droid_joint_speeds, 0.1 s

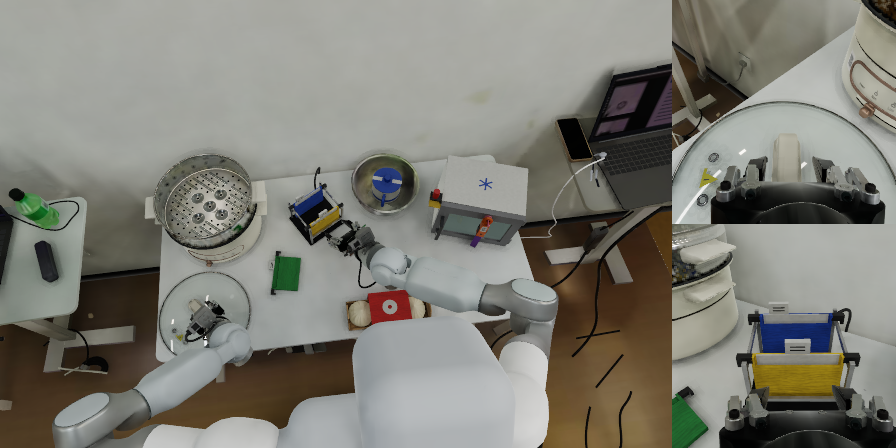R joints -10 59 -52 86 72 -16 27, 625 20 114, 72 41 -57, 50 -87 1, 65. L joints 20 -19 57 -108 -106 -26 -63, 427 453 64, 53 47 -70, 67 -74 0, 50. Camera 14 57 1409, 43 -3 -90, -11 -99 -2

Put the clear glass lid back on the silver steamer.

[0.00, 0.00, 0.00, 0.00, 0.00, 0.00, 0.00, 0.28, 0.00, -0.02, 0.00, 0.05, 0.00, 0.01, 0.02, 0.42]
